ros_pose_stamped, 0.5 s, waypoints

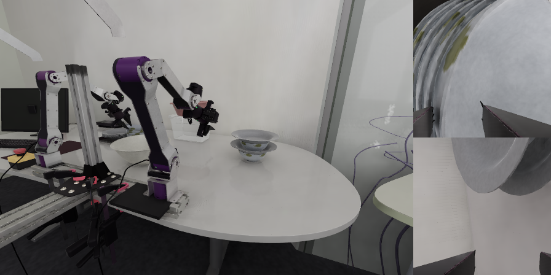R 369 -329 193, 83 -25 -50, -48 13 -87, 39. L 444 291 126, 57 -7 -82, 81 -9 58, 27. Camera -372 -583 348, 90 36 -27, 37 -93 0
right_pose: {position: {x: 0.3691, y: -0.3287, z: 0.1925}, orientation: {x: -0.520, y: 0.692, z: -0.403, w: 0.297}}
right_gripper: {position: 0.0388}
left_pose: {position: {x: 0.4437, y: 0.2908, z: 0.1264}, orientation: {x: 0.710, y: 0.636, z: 0.200, w: 0.227}}
left_gripper: {position: 0.0274}

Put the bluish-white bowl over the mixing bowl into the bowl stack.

right_pose: {position: {x: 0.3625, y: -0.3694, z: 0.1874}, orientation: {x: -0.387, y: 0.740, z: -0.489, w: 0.252}}
right_gripper: {position: 0.0401}
left_pose: {position: {x: 0.4437, y: 0.2912, z: 0.1264}, orientation: {x: 0.710, y: 0.636, z: 0.200, w: 0.227}}
left_gripper: {position: 0.0281}
